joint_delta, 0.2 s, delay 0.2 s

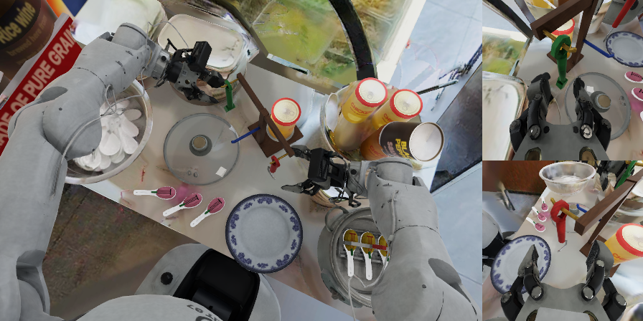R joints -173 87 102 -43 -29 -48 -78, 457 4 153, -27 91 -31, 96 28 -1, 97. L joints 4 -62 62 -23 35 -57 73, 555 267 151, 22 -86 -45, -97 -25 0, 41. Camera 240 13 891, 23 13 -96, 49 -87 0

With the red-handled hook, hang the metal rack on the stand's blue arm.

R498500499498499501500501 L500500500500500500500501
